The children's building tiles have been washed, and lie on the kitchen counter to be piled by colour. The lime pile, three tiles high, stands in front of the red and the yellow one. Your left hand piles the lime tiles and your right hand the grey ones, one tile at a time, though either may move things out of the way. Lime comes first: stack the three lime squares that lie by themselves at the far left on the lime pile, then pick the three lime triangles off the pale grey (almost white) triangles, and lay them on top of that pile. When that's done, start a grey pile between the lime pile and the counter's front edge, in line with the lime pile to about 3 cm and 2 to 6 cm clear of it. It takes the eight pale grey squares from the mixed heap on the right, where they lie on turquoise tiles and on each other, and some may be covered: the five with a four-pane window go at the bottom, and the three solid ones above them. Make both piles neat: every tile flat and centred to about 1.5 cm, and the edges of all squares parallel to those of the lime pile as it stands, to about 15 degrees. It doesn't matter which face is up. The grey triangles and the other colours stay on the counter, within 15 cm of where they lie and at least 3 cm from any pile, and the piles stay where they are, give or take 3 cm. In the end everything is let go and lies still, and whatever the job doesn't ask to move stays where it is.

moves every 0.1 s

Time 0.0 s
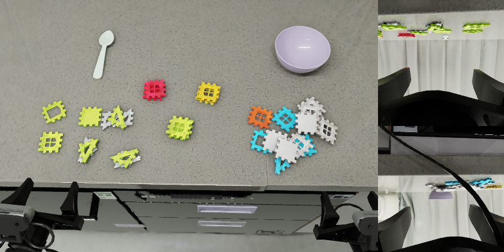C563 R575663289492536593400495493085 L427659295512522597401499513086

L500502502495499494481
L501503503490497488481
L502497510480492476491
L503487517474488467500
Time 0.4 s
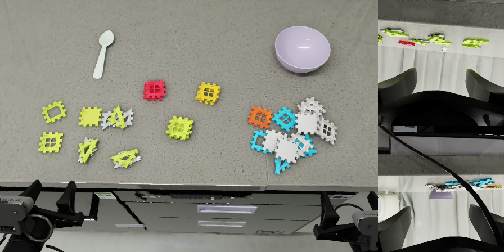C563 R575663289492536593400495493085 L428662296512537592401514507067

L504479528471482462500
L504483524480484472500
L505484529477481472500
L506489539472474472500
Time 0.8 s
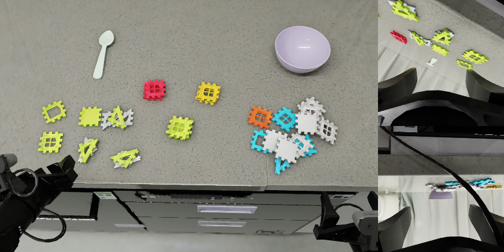C563 R575663289492536593400495493085 L429656305510560579413544477067

L506489551467467469500
L505497559466461473500
L505505560465459477500
L505517557466455483500
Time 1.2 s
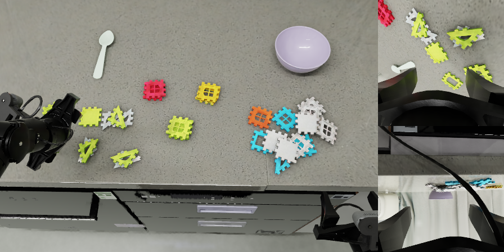C563 R575663289492536593400495493085 L432657327502586551448544427067

L504523552468453488500
L502523538473458494500
L500519526477464498500
L499507510484475501500
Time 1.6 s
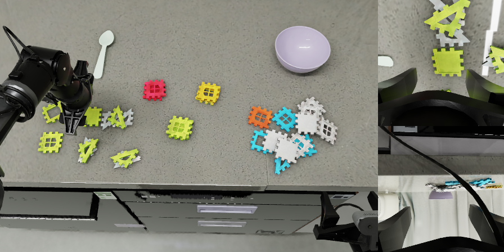C563 R575663289492536593400495493085 L434670346492597522490521403067

L499497499489484502500
L498487490494491502500
L497482486496496502500
L497479485497498502500
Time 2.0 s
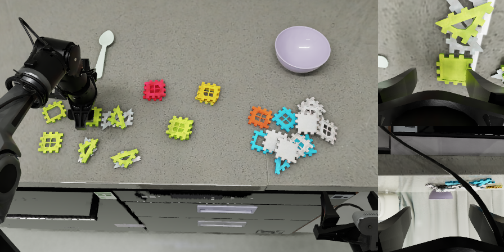C563 R575663289492536593400495493085 L435674349490598516500516401067

L497479486498499502500
L497479486498499502500
L497479485498499502500
L497481487
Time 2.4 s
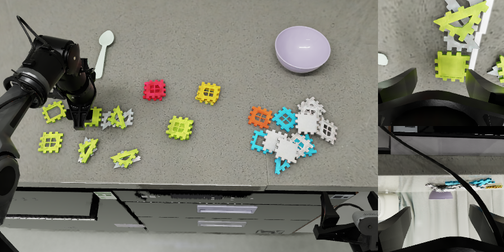C563 R575663289492536593400495493085 L434671347489598515500515401067

L498486490
L499493493
L499498495
L499500498
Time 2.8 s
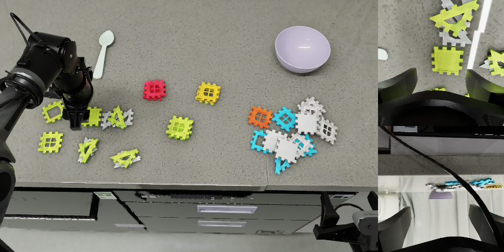C563 R575663289492536593400495493085 L434668345488598514501514401067

hold
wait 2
L500510500497500500500
L500519499494500501500
L499528499492500501500
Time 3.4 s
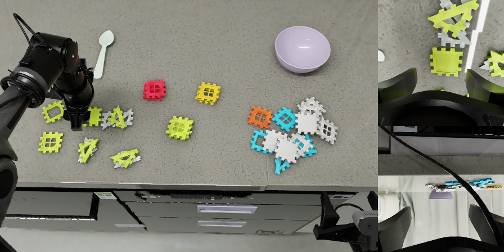C563 R575663289492536593400495493085 L434671345488599511501511401067

L499533499490499501500
L500528499493500501500
L500521499496500500500
L500512499
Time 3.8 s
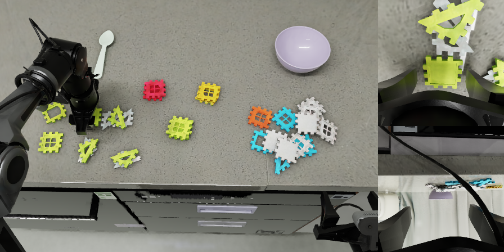C563 R575663289492536593400495493085 L434678345486599505501505400067

L499508499
L499507499
L499507498
L499507498
L499506498
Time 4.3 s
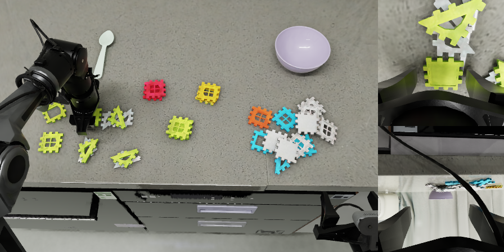C563 R575663289492536593400495493085 L434679345486599505500505400067

L499505498
L499503499
hold
hold
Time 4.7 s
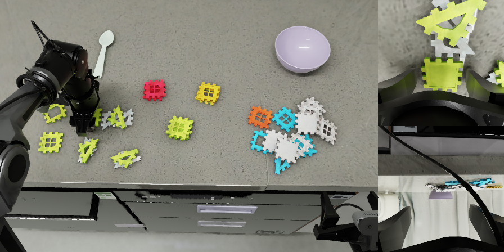C563 R575663289492536593400495493085 L434680345486599504501504400067

hold
L500501500500500500460
L500501500500500500460
L501501500500500500460
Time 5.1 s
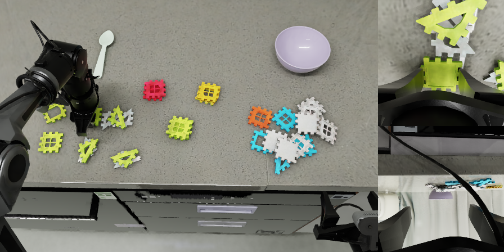C563 R575663289492536593400495493085 L434680345486599504501504400047

L501500500500500500460
L501500500500500500460
L501501500500500500460
L501492500501500500490
L501484500502500500490
L501479500504500500490
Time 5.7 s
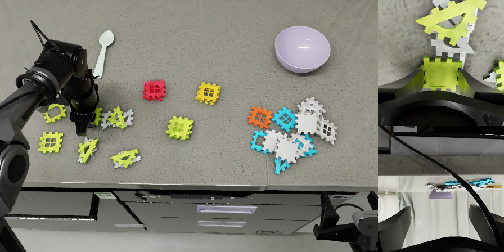C563 R575663289492536593400495493085 L434679345486599505501505400047

L501474500505500499490
L501478500504500499490
L501485499
L500490499
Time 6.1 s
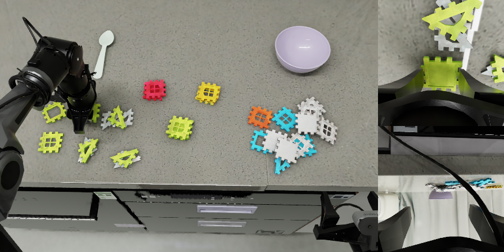C563 R575663289492536593400495493085 L434675345487599508501508400047

L500492499
L500492500
L500492500
L500493500
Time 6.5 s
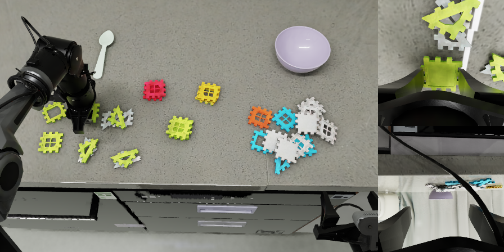C563 R575663289492536593400495493085 L434674345487599508501508400047

L500495501
L500497501
hold
hold
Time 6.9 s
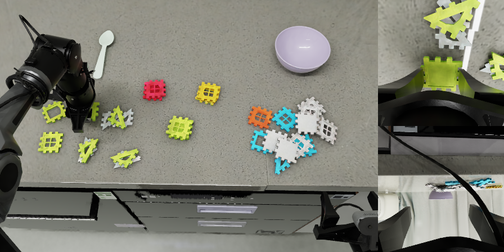C563 R575663289492536593400495493085 L434673345487599508501509400047

hold
L513499498500505500490
L526498497501510500490
L543497494500531501490
L554496493499550501490
